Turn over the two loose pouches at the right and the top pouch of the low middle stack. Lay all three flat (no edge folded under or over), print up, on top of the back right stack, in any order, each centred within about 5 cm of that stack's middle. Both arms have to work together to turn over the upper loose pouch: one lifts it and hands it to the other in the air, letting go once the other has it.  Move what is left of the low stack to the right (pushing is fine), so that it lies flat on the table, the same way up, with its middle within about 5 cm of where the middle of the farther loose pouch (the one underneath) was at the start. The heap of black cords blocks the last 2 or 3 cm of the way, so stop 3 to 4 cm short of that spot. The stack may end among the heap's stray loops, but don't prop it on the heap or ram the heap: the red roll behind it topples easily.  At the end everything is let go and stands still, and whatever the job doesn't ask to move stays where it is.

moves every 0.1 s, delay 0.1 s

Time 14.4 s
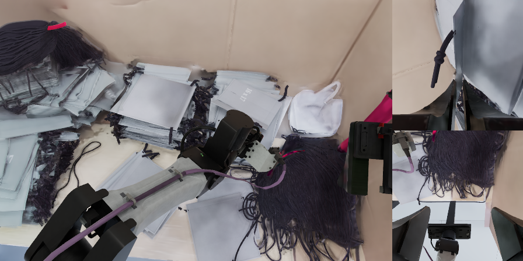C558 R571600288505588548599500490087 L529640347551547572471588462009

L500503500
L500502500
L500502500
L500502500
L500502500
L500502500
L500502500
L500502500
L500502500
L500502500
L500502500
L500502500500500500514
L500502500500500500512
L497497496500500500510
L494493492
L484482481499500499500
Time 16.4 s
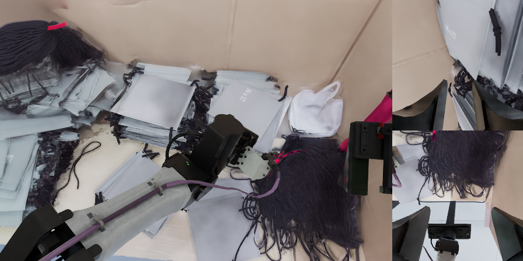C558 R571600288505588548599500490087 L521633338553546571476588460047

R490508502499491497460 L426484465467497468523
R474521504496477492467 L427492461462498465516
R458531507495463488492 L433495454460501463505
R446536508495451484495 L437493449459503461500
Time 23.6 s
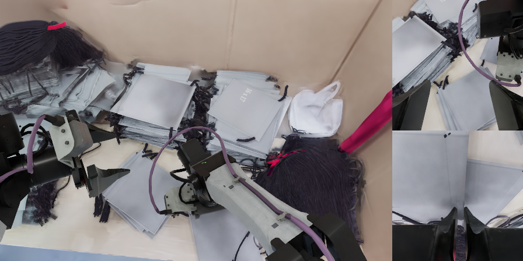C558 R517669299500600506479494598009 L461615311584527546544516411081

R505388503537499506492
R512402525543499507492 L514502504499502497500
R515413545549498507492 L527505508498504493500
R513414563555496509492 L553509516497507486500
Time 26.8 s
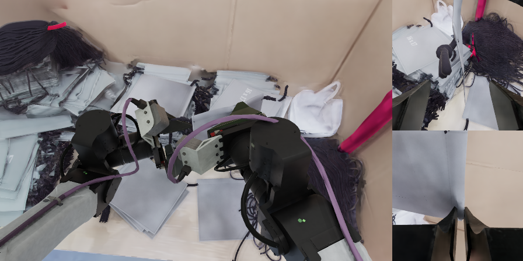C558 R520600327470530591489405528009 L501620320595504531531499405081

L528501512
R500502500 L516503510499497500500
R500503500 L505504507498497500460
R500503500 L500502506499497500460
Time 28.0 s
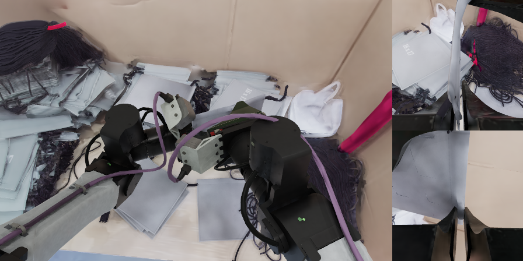C558 R520600327470530590489405528009 L511621324595505532532500405005

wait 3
R500501499500500500522
R500501499500500500522
R503501490500500500518
R505501481
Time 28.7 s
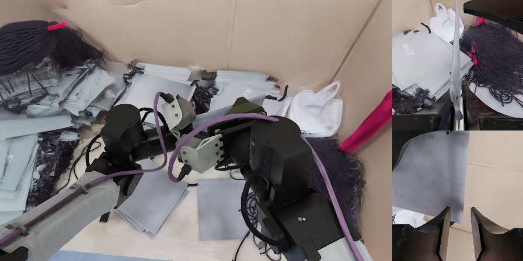C558 R521600327470530590489405528029 L511621324595505532532500405005

R517501462495502499510 L501499501501500501495
R527503445490504498510 L502499503502499502495
R542506436477508497507 L510498514511497509495
R554515433464513495500 L517500524520494516495
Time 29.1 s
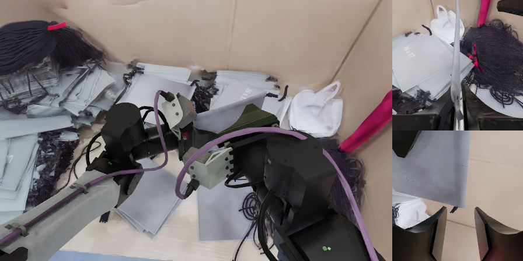C558 R525596317471533590488405531039 L512619325594504533533502405005

R559523435453515493500 L525503536529490525495
R559525432449516493500 L526508544534487531495
R544534441455512495500 L525512550538484535495
R529539450462508496500 L523514554541482538495
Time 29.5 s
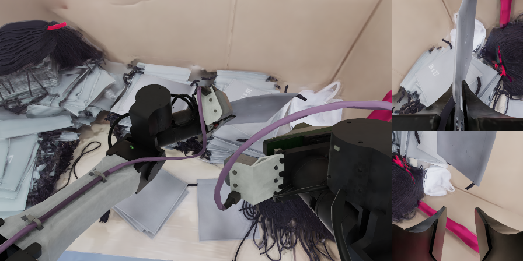C558 R544592303487560579491420559039 L523614335591509541535535413005

R512535462473503498500 L521514556543480540495
R505522475483501500500 L520511557544480541495
R501511484491501501500 L518507557544480540495
R500506490495501501500 L517503556544481540495
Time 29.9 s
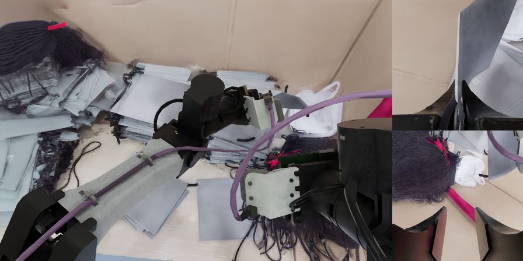C558 R549600294493578562492437577039 L535615351579516560528577443005

R500504493496500501500 L512506550541482537495
R500503494497500501500 L510510543537484534495
R500502495 L500523526526488526495
R500502497 L494529513519492517495
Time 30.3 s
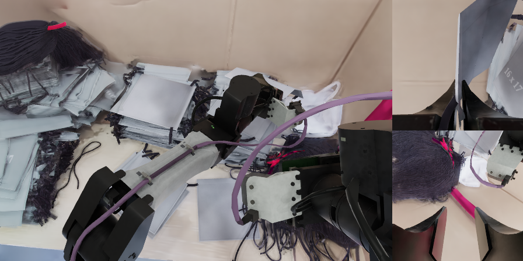C558 R549601292492580560492439579039 L543619365564515576503597478005

L488530500508496512495
L487533493500498511495
L487536489490499515495
L486535486483500518495
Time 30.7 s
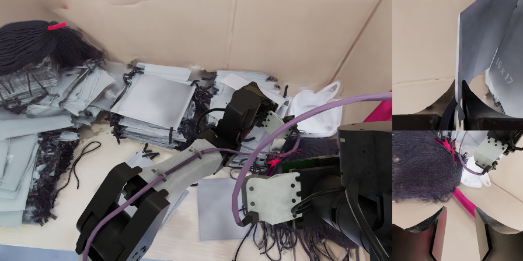C558 R549601291492580559492440580039 L541629366558519579491598483005

L486533484481500519495
L486525483481500518495
L489508487487501512495
L491499489491501508495
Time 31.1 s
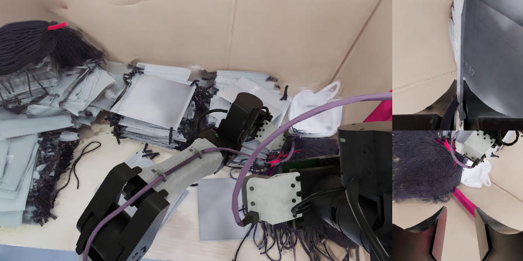C558 R549601291492580559492440580039 L538642363553542574476591466005

L492495491495500505495
L493491493497500503495
L495486495
L496483496
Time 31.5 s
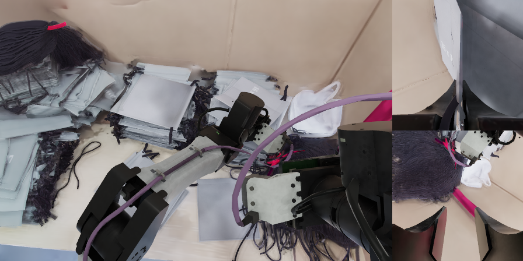C558 R549601291492580559492440580039 L537645361551549571471587460005

L497482497
L497481497
L497480497
L498481498
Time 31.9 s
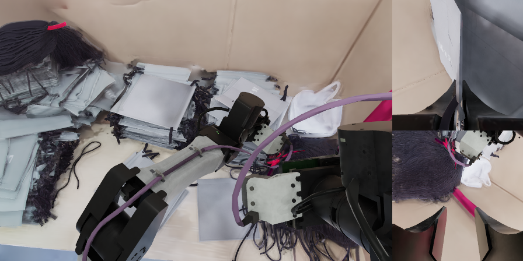C558 R549601291492580559492440580039 L536645360550551570470586459005

L499486499
L500496500
L500504500
L500507500
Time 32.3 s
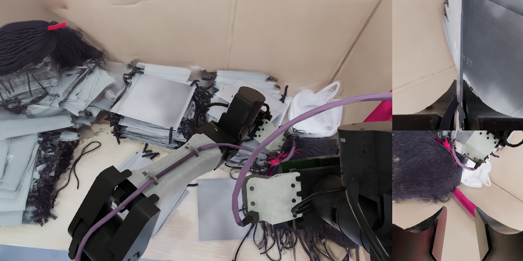C558 R549601291492580559492440580039 L536639360551548571472588461005

L500506500
L500506500
L500506501
L500506501
L500505501
L500505501
L500505501
L500505500
L500505500
L500505501
L500505500
L500505500
L500505500
L500505500500500500531
L500505501499500500531
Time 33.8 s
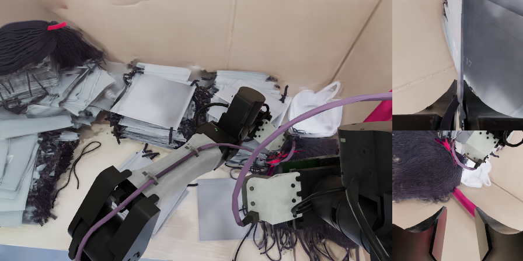C558 R549601291492580559492440580039 L536639360551548571471588461008

L500505500499500500524
L500504500
L500504500
L500504500
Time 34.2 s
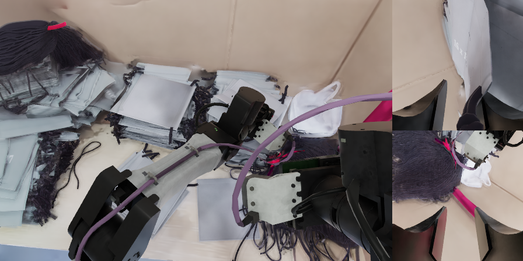C558 R549601291492580559492440580039 L536639360551548571471587461035

L500504500
L499501498
L497498496
L490490487
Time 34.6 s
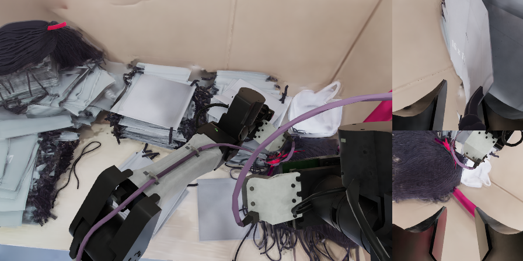C558 R549601291492580559492440580039 L536640360551549571471587461035

L483482478
L476467468
L473442463503500496500
L463439459499498494540
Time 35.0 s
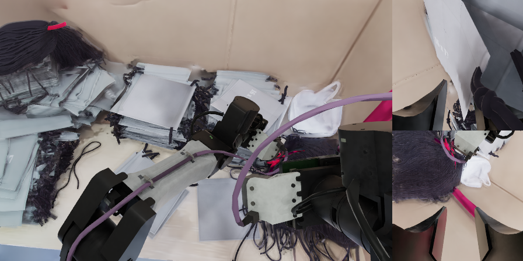C558 R549601292492580559492440580039 L531644354549554569468584457035

L454444457493496493540
L440459455484493492527
L429474454476491492500
R499501500 L419486453470490492500
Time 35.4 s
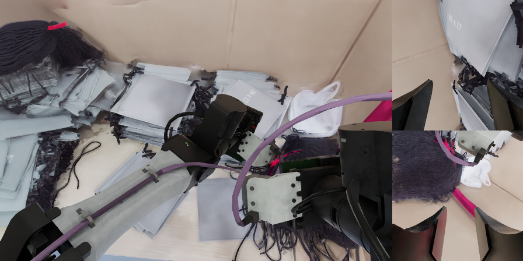C558 R549601292492580559492440580039 L519628342550554568475584452076

L415492450466490492500
R493511504498501500492 L417496444464491492500
R486522508497502500492 L420498438462492491500
R474543515494504500494 L423508438462494494500
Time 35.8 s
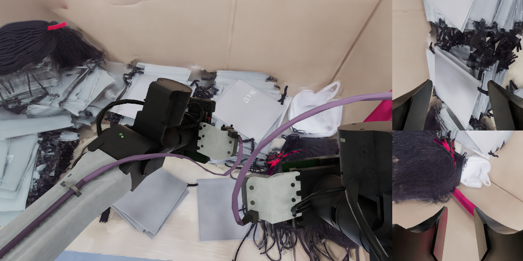C558 R549602292492580559493440580035 L493622333546566559490570429077

R465557521493506499500 L426515440463496498500
R460567527492509499500 L431529449466501505500
R460569531493511499500 L436537457470506511500
R462565532495512499500 L439545464473510515500
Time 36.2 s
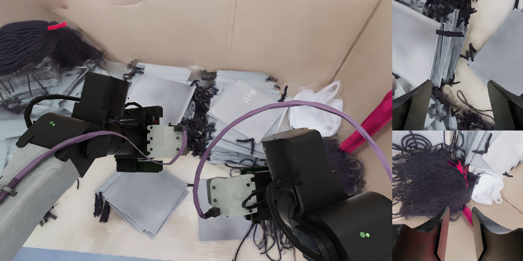C558 R537620296493586550493449586032 L468629322541582540499544410077

R463563531496511500500 L441553469473512517500
R470563532495508499500 L439555471474513519500
R477565532494505498500 L434554472474513520500
R487567533492502497500 L436549475478512518500
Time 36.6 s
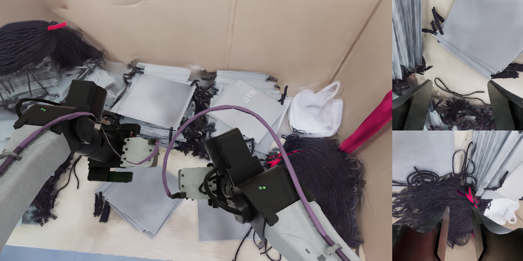C558 R525641305496590544499456590032 L450645319528594517489521403077

R493568532490498496500 L439545477480510516500
R496558528492497497500 L449535480486509510500
R498547526494496498500 L457530482489507506500
R495525522498496499500 L467522485492506503500
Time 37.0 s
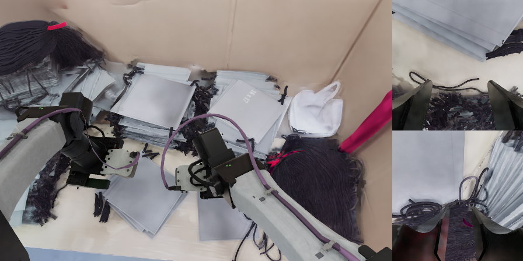C558 R524663312501594533498467594032 L432659318515599502482505402077

R494512518500496500500 L474517490495505501500
R495505511 L483511490495504500500
R497504506 L489507488495503500500
R498505504 L494504486495503500500
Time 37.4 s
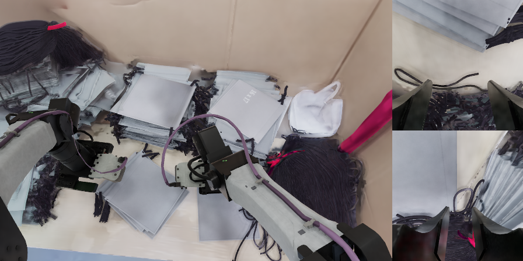C558 R523666316500594534497466594032 L424664318514599500479503402077

R499505503 L497502486495502500500
R500505501 L497502486495502500500
R501505498 L497502485495501499500
R501503497 L498502485495501499500
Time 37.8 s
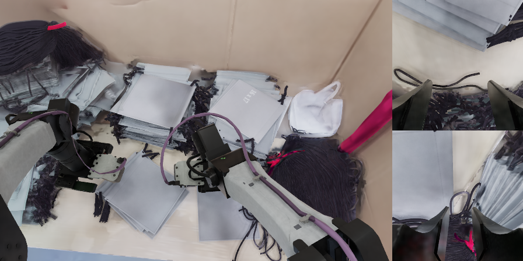C558 R522667318500594534495466594032 L424665318514599500478503403077

R501502497 L498502485495501499500
R501501497 L499500487496501500500
R501501497 L500499490496500500500
R501501497 L501498491497500500500
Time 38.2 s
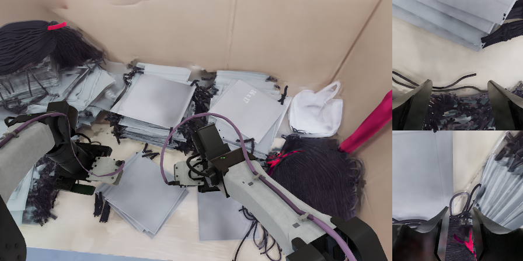C558 R522668318500594534495466594032 L423666317514599498477501403077

R501501498 L501497493
L500497496
L500497498
L500497500
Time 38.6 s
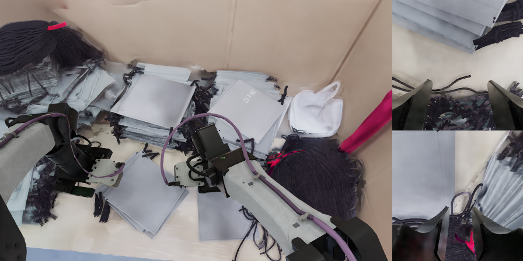C558 R522668317500594533495467594032 L424666315514599495477498403077

L500497501
L500497501
L500497501
L500497501
L500497501
L500498501
hold
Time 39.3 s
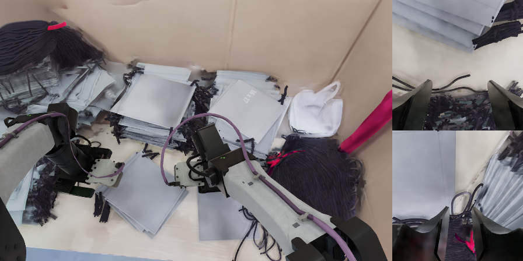C558 R522668317500594533495467594032 L424665315514599495477498403077

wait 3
R500502502500501500500
R499504504
R499505505501502501500
R499506505
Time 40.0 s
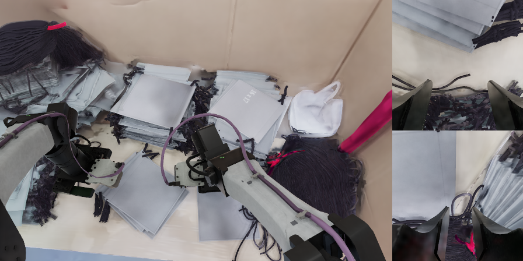C558 R522669318500595532495468595032 L424665315514599495477499403077

R500506504
R499506505
R498508505
R498509504
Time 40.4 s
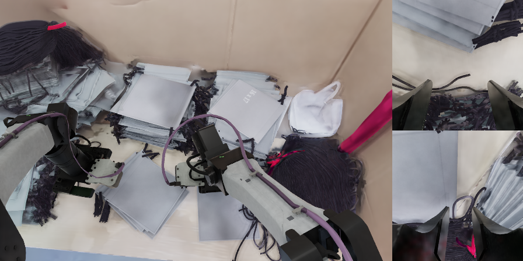C558 R523671318501595531495469595032 L424665315514599495477499403077

R498509503
R499511502
R499513500
R500514499
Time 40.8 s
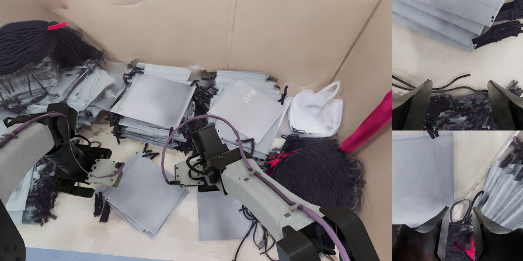C558 R522672319500595533495467594032 L424665315514599495477499403077

R501516497
R501516497
R501515497
R500515498
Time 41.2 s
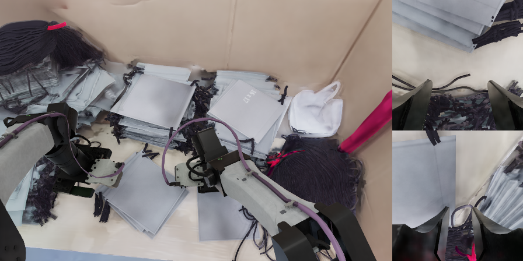C558 R522674319500595533495467594032 L424665315514599495477499403077

R500517497
R500500500500500500500
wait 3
R500504500500500500492
R500507500500500500492
R500507500500500500471
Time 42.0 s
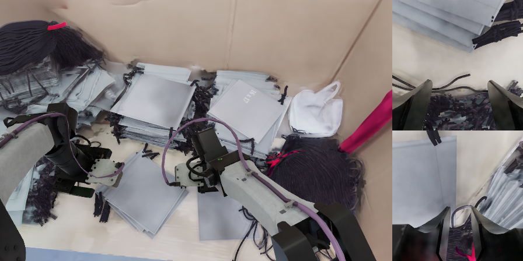C558 R522674319500595532495468594026 L424665314514599495477499403077

R500506500500500500475
R500505501501500500488
R500503501501500500492
R500503501501500500492
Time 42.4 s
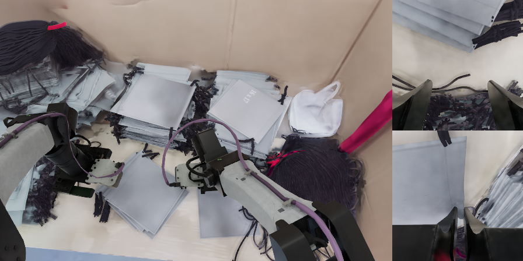C558 R522675319501595532495468595009 L424665314514599495477499403077

R500503501501500500492
R500496500
R500489498
R500479495
R500468493
R500464492
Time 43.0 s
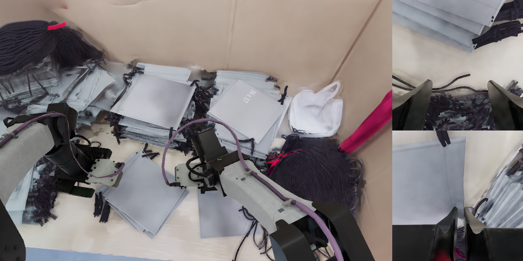C558 R522675319501595532495468595009 L424665314514599495477499403077

R499460493
R498465496
R498473498
R498478498
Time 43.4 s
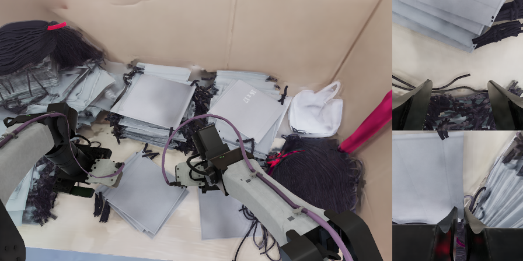C558 R523670318501595531495469595009 L424665314514599495477499403077

R498480498
R498480499
R498479500503500501492
R498481501503501501492
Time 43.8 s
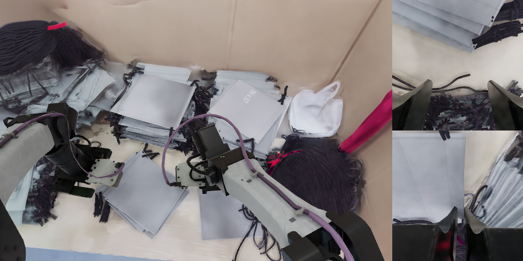C558 R523669317501595531495469595009 L424665314514599495477499403077

R497486501
R498495499
R498502497
R499503498
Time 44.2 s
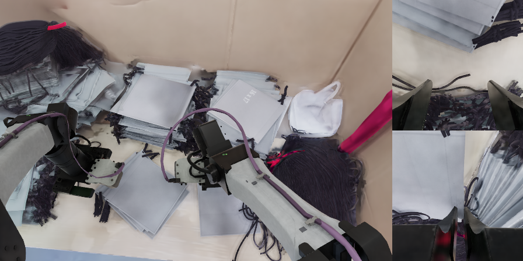C558 R523664318500594533496467594009 L424665314514599495477499403077

R499503498
R500503499
R500502499
R501503499
R501503499
R501502499
R501503499
R501503499
R501503499
R501503498
R501503498
R501503498
R501503498
R501502499
R501502499
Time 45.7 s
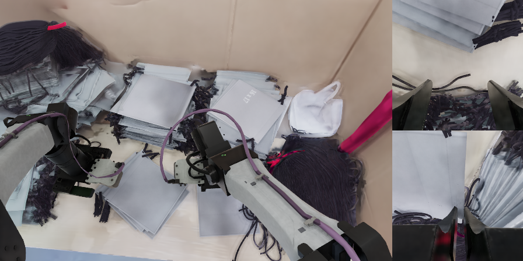C558 R522665317500594533496467594009 L424665315514599495477499403077

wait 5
R501495498502500500492
R500488497504500500492
R501464491511500501492
R499437489520500502492
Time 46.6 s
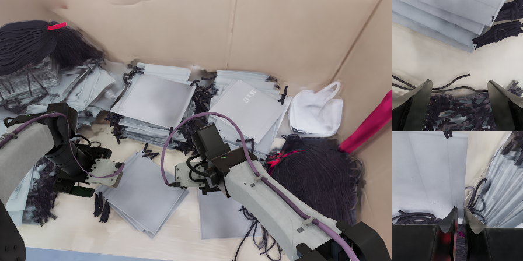C558 R523666315501595531495469595009 L424665315514599495477499403077

R501413493527501503492
R503403501530502503492
R510406511528504502492
R516411517525505500492
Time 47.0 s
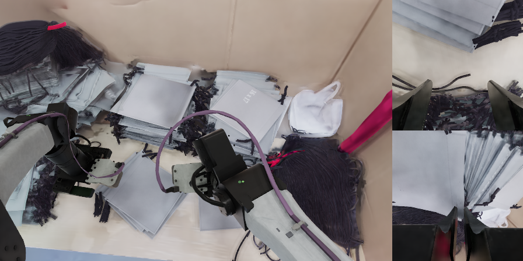C558 R523642311498585553496447585009 L424665315514599495477499403077

R516410523524505499492
R517402527526504499492
R520408535527504499492
R524416542526504499492
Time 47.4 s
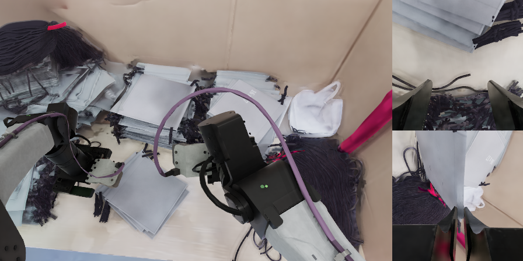C558 R525620317500572569498431572009 L424665315514599495477499403077

R526438561525504499492 L500502502
R523453579525503499492 L501505503500501500500
R520467593525502499492 L501513506500502500500
R517471598525500500492 L502521509500503500500
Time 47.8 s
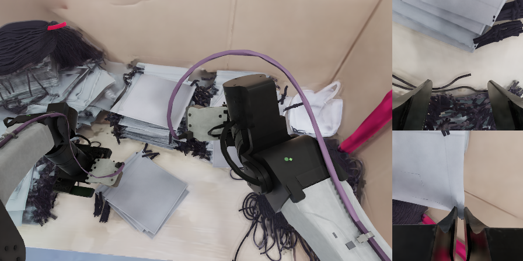C558 R533608333506560580500420560009 L423665315514599496477499403077

R515464599528499501492 L506525505
R514455600531498502492 L510528501498502500500
R515453597531498501492 L518522496497502499500
R516456594530498501492 L525516496498502498500
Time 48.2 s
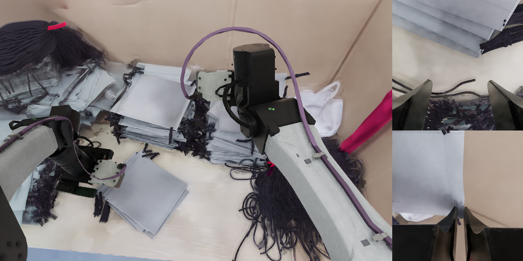C558 R539610361509548587501413548009 L424669316513599497476501403077

R513469573526498500492 L533512493497501496500
R510480552522498500492 L538509491497500493500
R504492522517497500492 L545505489497499491500
R501496505515497501492 L549503489497498488500
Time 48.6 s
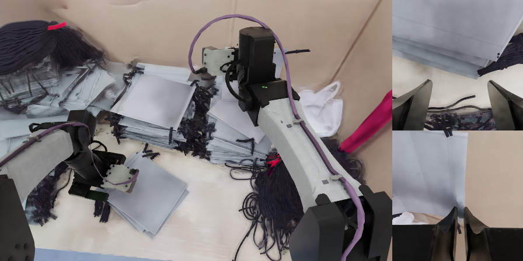C558 R542611380510536593501407536009 L432672314514599495473499404077

R500501484511498501492 L553501486497498489500
R499494467509498501492 L553499486498498490500
R497473458512498502492 L551497488499498493500
R494459456515498504492 L550496489500497494500
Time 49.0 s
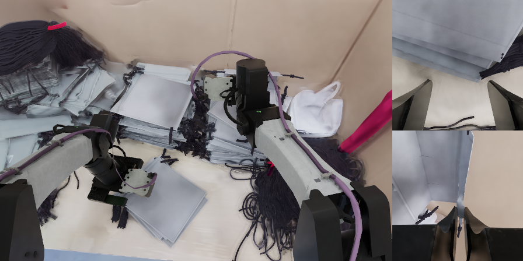C558 R543630372510543590499410544009 L446674311520598492472498404077

R491464460514498504492 L543496491500497495500
R492480462510499504492 L537497492500496495500
R494496465506500504492 L525497495500496495500
R496506465503501504492 L518497496500497496500
